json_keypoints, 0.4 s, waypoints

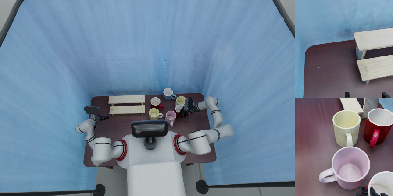R 323 -259 94, 13 54 -83, 97 -26 -1, 7. L 327 339 140, 53 -13 -84, -23 -97 0, 63. Camera -191 22 1387, 46 -3 -89, -7 -100 -1
{"right": {"points": [306.5, -323.5, 194.0, 309.7, -255.5, 94.3, 335.4, -262.4, 94.0]}, "left": {"points": [263.0, 354.7, 240.8, 317.0, 298.8, 140.4, 336.3, 379.3, 140.1]}}

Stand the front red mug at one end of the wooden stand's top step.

{"right": {"points": [308.7, -323.8, 231.8, 316.3, -256.3, 132.4, 335.6, -261.5, 132.3]}}
